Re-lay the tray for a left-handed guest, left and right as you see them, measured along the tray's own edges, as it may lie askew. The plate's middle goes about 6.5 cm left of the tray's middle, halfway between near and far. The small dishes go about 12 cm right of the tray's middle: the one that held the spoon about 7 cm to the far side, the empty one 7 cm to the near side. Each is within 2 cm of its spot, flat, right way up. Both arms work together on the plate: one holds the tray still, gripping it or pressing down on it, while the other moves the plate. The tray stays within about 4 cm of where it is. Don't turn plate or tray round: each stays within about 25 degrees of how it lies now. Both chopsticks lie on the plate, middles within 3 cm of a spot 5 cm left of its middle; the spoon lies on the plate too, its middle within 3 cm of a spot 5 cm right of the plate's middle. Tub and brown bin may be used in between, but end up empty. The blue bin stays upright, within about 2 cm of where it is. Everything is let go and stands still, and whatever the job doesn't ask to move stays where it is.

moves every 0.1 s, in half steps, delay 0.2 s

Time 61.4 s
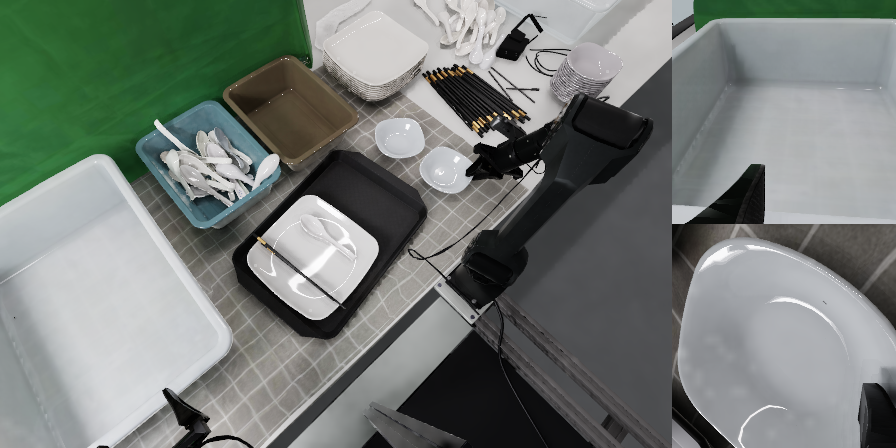C565 R583687370451586512584551481015 L427645240433518572573501568098

R500500500500500500485
R500500500500500500485
R503500500500500500493
R503502500499500499494
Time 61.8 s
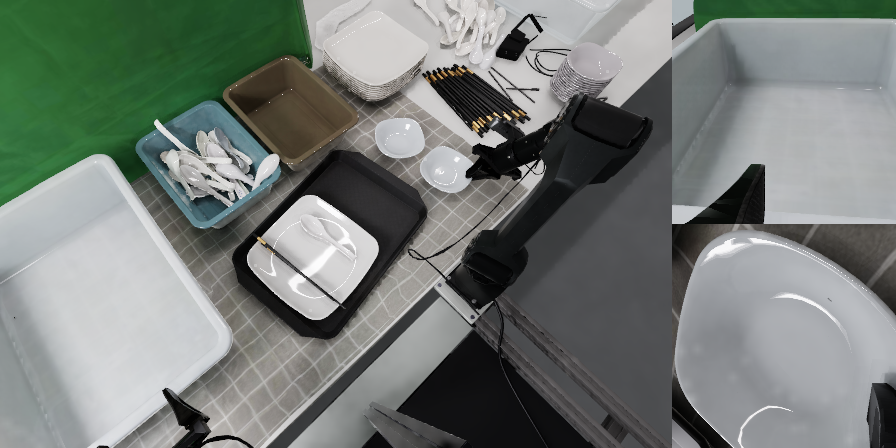C565 R583687369450586511584551481007 L427645240433518572573501568098

R503502500499500499494
R503478500
R503454500
R503432500
R504420501
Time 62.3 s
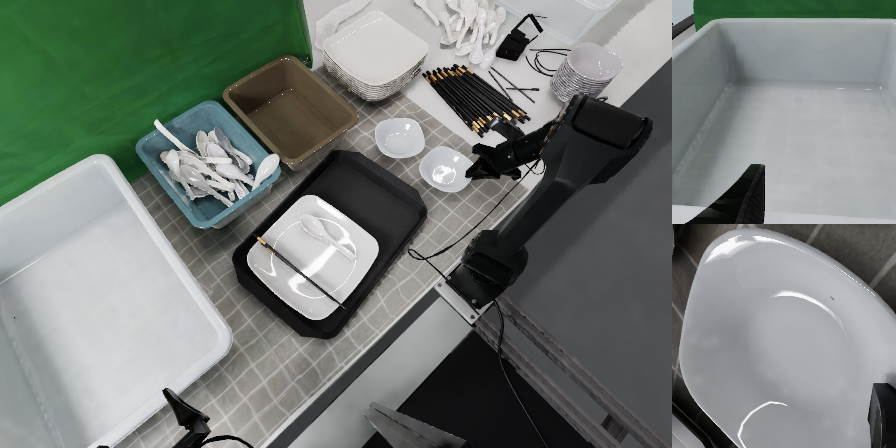C565 R582686369450586511584552481006 L427645240433518572573501568098

R506418500
R503416497
R498438496
R497460495
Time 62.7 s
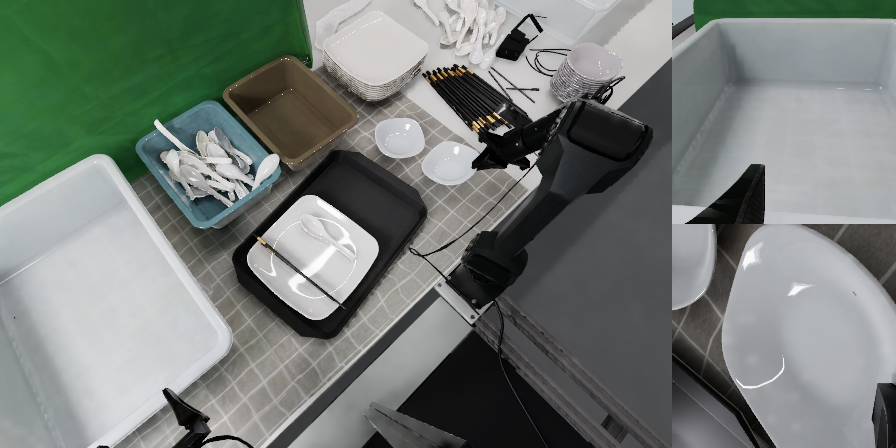C565 R583676370451587511584550481003 L427645240433518572573501568098

R498478493
R500482494
R500482497
R500482497
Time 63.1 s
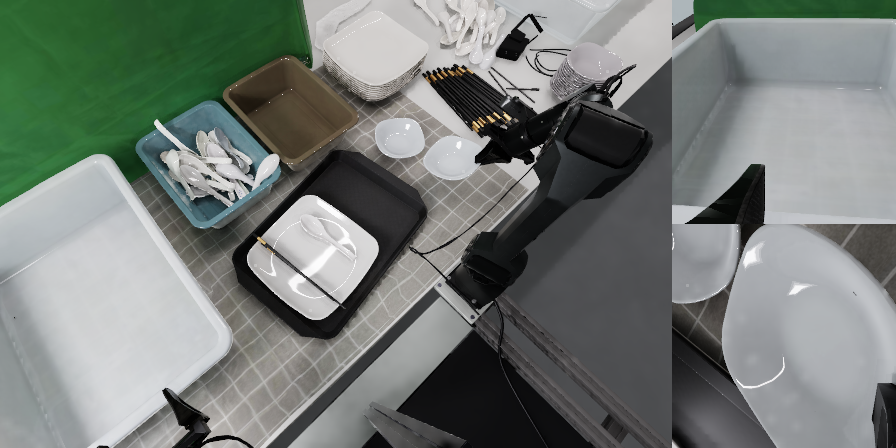C565 R583672370451586510584550480003 L427645240433518572573501568098

R500486497
R501492499
R500496500
hold
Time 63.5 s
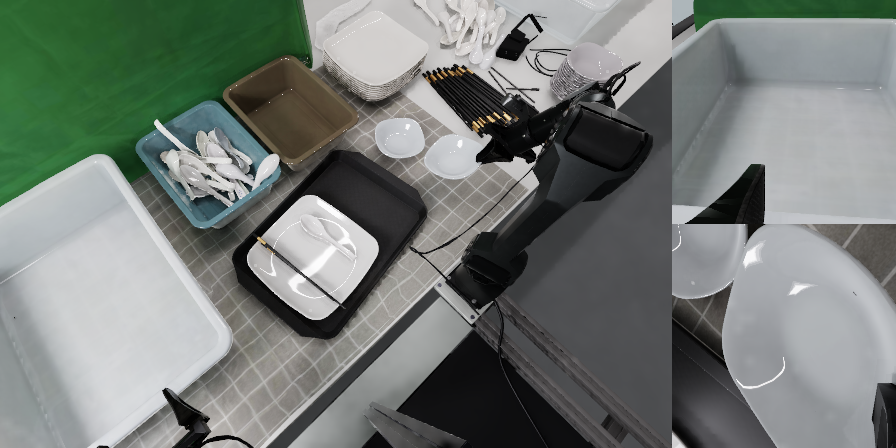C565 R583670369450586510584551481003 L427645240433518572573501568098

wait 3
R480500498
R459498495
R426500490500500503498
R402502487500502506498
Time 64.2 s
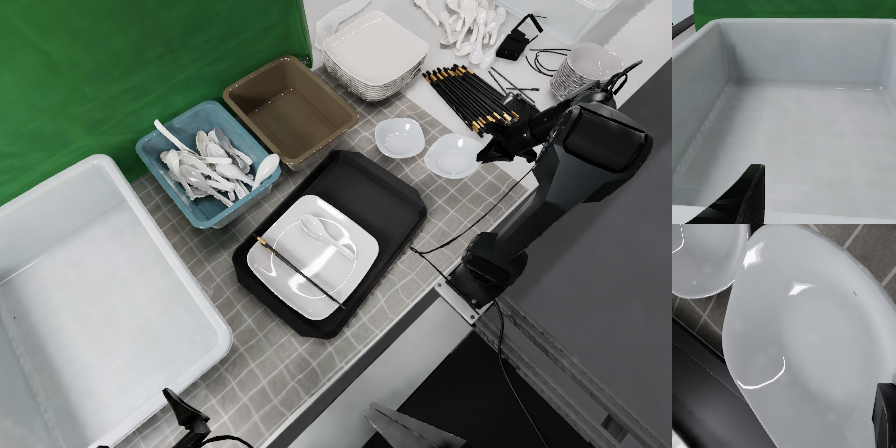C565 R582669369451586511584550481003 L427645240433518572573501568098

R387500488502504507498
R382500488503506508498
R380500489503506508498
R380500489502506507498
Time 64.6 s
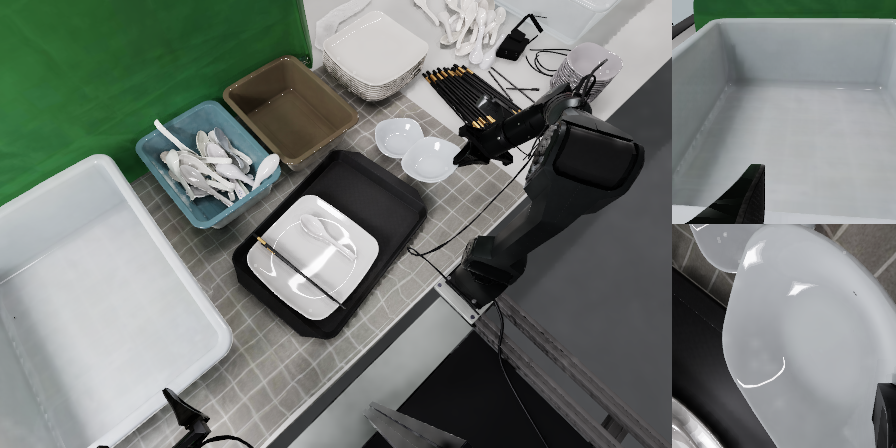C565 R566669366449586510584552483003 L427645240433518572573501568098

R380500489502506507498
R382500488502506507498
R382500488502506507498
R382500488502508507498
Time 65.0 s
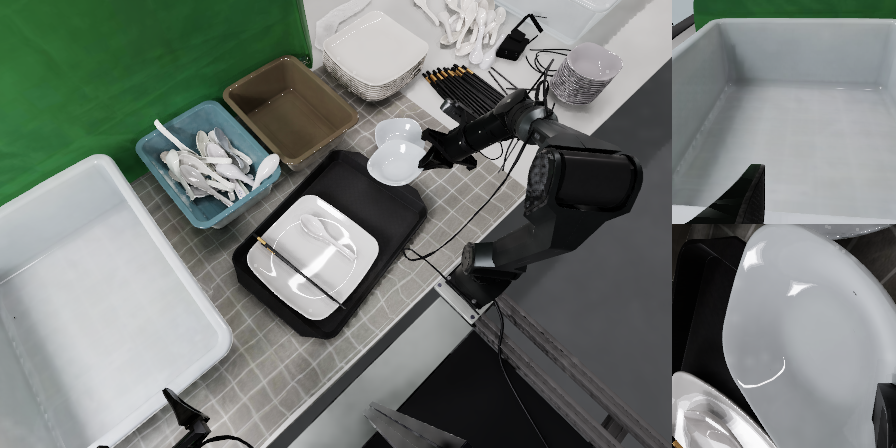C565 R546668363447584510582554483003 L427645240433518572573501568098

R386514492503508505498
R389528495503508505498
R420552506502508504498
R450572511499508501498
